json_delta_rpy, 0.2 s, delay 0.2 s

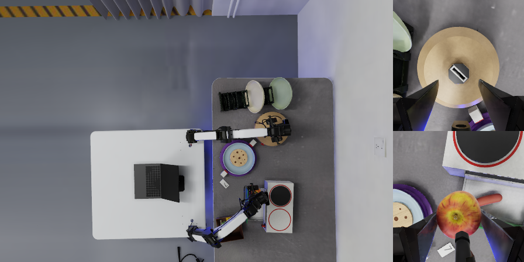R 375 -40 152, 29 14 -95, 14 -99 -10, 64. L 493 332 142, 23 7 -97, 27 -96 0, 63. Camera 63 333 2005, -1 0 -100, 100 -2 -1

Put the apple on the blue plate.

{"right": {"position": {"x": -5.1, "y": 20.7, "z": -0.8}, "rotation": {"roll": 0.1, "pitch": -0.4, "yaw": 2.1}, "grip": 0.26}, "left": {"grip": 0.73}}
